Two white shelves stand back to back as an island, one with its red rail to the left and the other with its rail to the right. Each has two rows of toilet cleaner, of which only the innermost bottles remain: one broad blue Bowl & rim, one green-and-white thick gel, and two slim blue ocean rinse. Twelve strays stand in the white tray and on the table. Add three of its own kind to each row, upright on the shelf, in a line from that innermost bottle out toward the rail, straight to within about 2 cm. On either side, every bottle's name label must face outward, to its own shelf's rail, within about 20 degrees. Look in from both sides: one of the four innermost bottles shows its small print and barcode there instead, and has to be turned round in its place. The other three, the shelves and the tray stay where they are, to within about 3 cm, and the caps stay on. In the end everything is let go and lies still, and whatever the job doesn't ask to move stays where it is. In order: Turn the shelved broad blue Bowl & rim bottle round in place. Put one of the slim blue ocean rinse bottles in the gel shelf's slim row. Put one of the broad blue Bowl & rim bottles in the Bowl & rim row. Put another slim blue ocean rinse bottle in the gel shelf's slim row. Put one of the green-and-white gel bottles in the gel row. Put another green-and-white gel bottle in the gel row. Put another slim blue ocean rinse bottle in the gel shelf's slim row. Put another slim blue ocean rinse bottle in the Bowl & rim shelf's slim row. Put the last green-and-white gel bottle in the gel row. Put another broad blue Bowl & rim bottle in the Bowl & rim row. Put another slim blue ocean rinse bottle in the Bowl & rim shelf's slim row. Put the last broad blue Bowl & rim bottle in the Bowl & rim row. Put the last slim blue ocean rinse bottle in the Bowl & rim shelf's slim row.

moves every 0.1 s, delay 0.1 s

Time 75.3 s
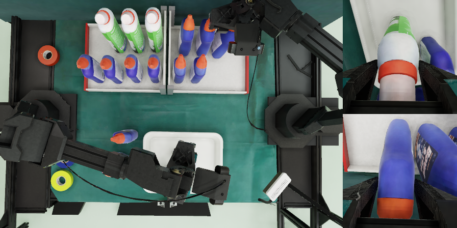C588 R546673319499600499400499502045 L511666216520598497482501402046

R503505497 L500508500500500502460
R504504497 L500506500
R503504497 L500505500
R502500498 L501504500500500501490
R502496498499500499500 L501502500
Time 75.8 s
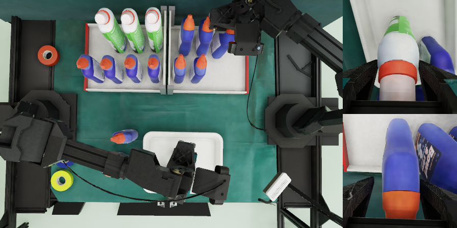C588 R546673319499600499400499502051 L511666216520598497482501402045

R501486499 L505479499498500494490
R501478499 L509455498497500488490
R501468499 L505441501497500488490
R502461499 L500434503497499490490
R501457497500501500500 L485443514499495496490
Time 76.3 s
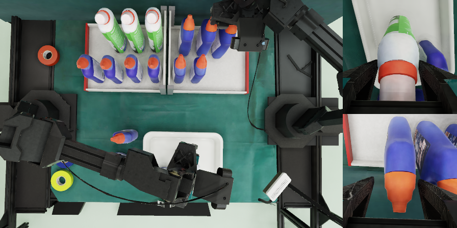C588 R546663319500600498400500502051 L512656215526597495482500402045

R500457495 L473455524500492501490
R490466484500506501509 L459464540500486501490
R480475474500510502509 L448467553500482498490
R466487460499514502505 L444475563500479496490
R458494451499517503500 L444484565501478496490
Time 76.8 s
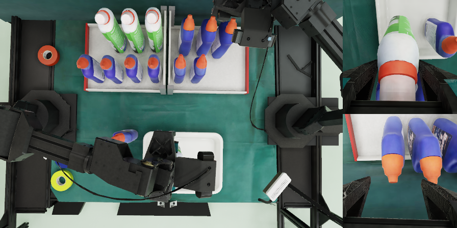C588 R540649313498600499401498516060 L495646229522598500501500400045

R453502447499519503500 L442492560501477497490
R451507446498520503500 L440496555501477497490
R450512446498521503500 L435499547501476498490
R450515446498522503500 L431501542501476499490
R450516446497522503500 L428502536500475500490
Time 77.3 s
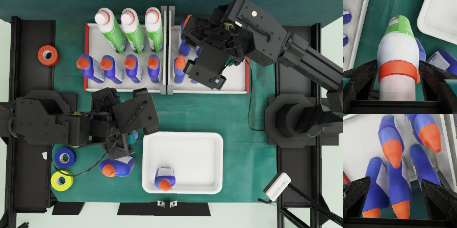C588 R522650293493600499412495547060 L470645250521597508533501406045

R450515446497522504500 L427503533500475501490
R450516446497523504500 L425503532500474502490
R450515446497524505500 L424504532500473504490
R451515446496524506500 L426504536500472504490
R451514446496525506500 L430504539500471504490
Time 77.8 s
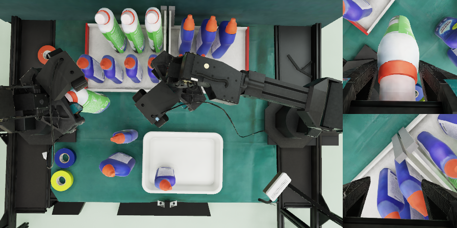C588 R498656268486599499441493580060 L432645265515598515569500428045

R451514446495525507500 L449500548500473504490
R452513445495525508500 L467498555500475504490
R454513448494525509500 L485500567501476502490
R456511451494524510500 L497499577502477500490
R463509459494520509500 L515502583503478499490
